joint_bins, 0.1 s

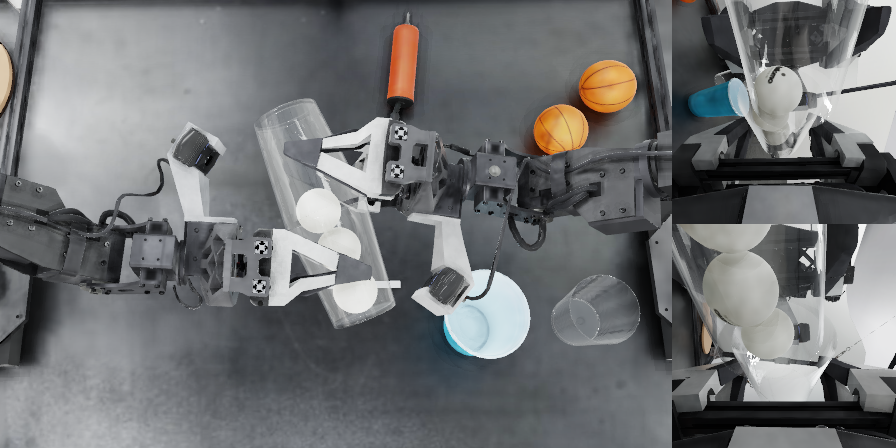R joints -7 4 42 -1 -51 -99, 59 36 265, 10 99 10, -17 -8 98, 67. L joints -5 -2 47 -4 -39 -74, -30 -10 233, -4 -99 -10, -22 -9 97, 67. Camera -156 -1 809, 28 1 -96, -1 -100 -1

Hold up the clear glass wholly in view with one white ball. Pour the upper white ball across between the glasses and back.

127 127 126 128 139 141 208 128 128 128 128 128 128 202
